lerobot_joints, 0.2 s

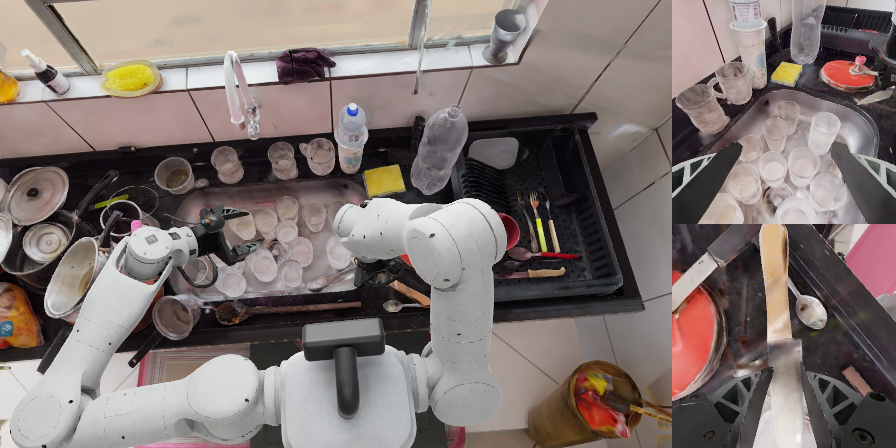R joints -125 95 114 -119 -36 -44 -7, 262 -115 69, -17 -21 -96, -78 63 0, 27. L joints 26 6 -18 -119 -67 20 -40, 382 188 184, 39 -72 -57, -88 -47 0, 82. Camera -7 5 1182, 35 -1 -94, -8 -100 -1
{"right_j1.pos": -124.7, "right_j2.pos": 94.8, "right_j3.pos": 114.5, "right_j4.pos": -118.7, "right_j5.pos": -35.6, "right_j6.pos": -44.4, "right_j7.pos": -7.2, "right_grip.pos": 33, "left_j1.pos": 25.9, "left_j2.pos": 6.0, "left_j3.pos": -18.4, "left_j4.pos": -119.5, "left_j5.pos": -67.0, "left_j6.pos": 19.6, "left_j7.pos": -40.2, "left_grip.pos": 100}

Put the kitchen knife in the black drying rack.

{"right_j1.pos": -124.1, "right_j2.pos": 94.6, "right_j3.pos": 114.8, "right_j4.pos": -118.5, "right_j5.pos": -35.7, "right_j6.pos": -44.8, "right_j7.pos": -7.5, "right_grip.pos": 0, "left_j1.pos": 25.9, "left_j2.pos": 6.0, "left_j3.pos": -18.4, "left_j4.pos": -119.5, "left_j5.pos": -67.0, "left_j6.pos": 19.6, "left_j7.pos": -40.2, "left_grip.pos": 100}
